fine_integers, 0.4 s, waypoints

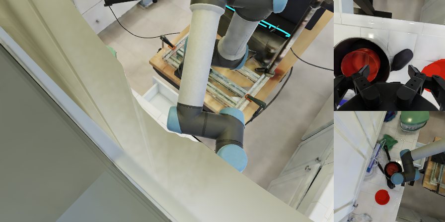R 395 381 143, 2 -1 -100, -12 99 -1, 85. Camera 603 352 1027, -32 -28 -91, -66 75 0
39513,38115,14325,-1894,31117,-144,8489

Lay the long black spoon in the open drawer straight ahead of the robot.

40028,43596,12385,8949,29243,-521,8500
